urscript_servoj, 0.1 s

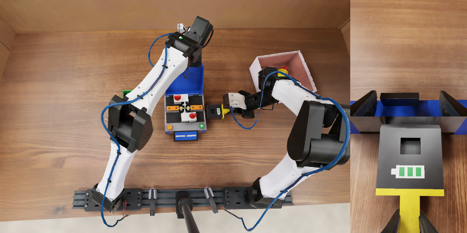R joints -7 113 67 -49 -34 -100, 326 -196 33, 0 58 -82, 100 1 1, 16. L joints -33 138 132 -59 -16 -30, 503 -16 142, 50 0 -87, 2 -100 1, 60. Camera 63 31 787, 31 -1 -95, -1 -100 0
servoj([-0.1235, 1.9712, 1.1733, -0.8619, -0.6021, -1.7462]) # right
rq_move(212) # right
servoj([-0.5810, 2.4008, 2.3114, -1.0316, -0.2801, -0.5166]) # left
rq_move(96) # left

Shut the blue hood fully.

rq_move(252) # right
servoj([-0.5736, 2.4120, 2.3184, -1.0453, -0.2771, -0.5117]) # left
rq_move(94) # left
